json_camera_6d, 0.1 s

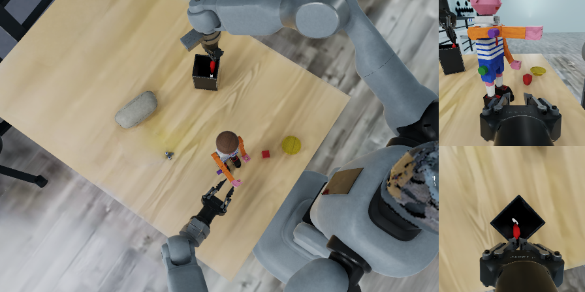R -20 -304 1325, 6 19 98, -60 -78 19, 8. L 36 124 1276, 53 -66 53, 83 55 -14, 30. Camera 1356, -1 -22 -97
{"right": {"position": [-0.020, -0.304, 1.325], "rotation": [-0.799, 0.598, -0.069, -0.599, -0.779, 0.187], "gripper": 0.008}, "left": {"position": [0.036, 0.124, 1.276], "rotation": [0.199, -0.508, -0.838, 0.825, 0.548, -0.136], "gripper": 0.030}}

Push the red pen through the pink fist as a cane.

{"right": {"position": [-0.023, -0.303, 1.324], "rotation": [-0.796, 0.605, -0.019, -0.598, -0.780, 0.184], "gripper": 0.000}, "left": {"position": [0.036, 0.123, 1.276], "rotation": [0.199, -0.507, -0.839, 0.826, 0.548, -0.135], "gripper": 0.031}}
